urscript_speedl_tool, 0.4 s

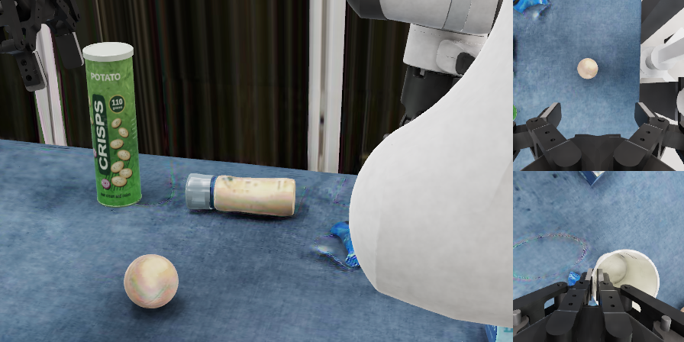R 189 432 902, -16 97 -16, -75 -23 -62, 5. L -213 258 841, 23 97 -9, -20 -4 -98, 85. Camera 550, 0 41 91, 100 0 0

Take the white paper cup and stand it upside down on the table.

speedl(in_tool([-0.045, 0.035, -0.003, -0.46, -0.51, 0.00]), a=5) # right
rq_move(255) # right
speedl(in_tool([0.032, -0.058, 0.063, -0.09, 0.71, -0.08]), a=5) # left
rq_move(0) # left
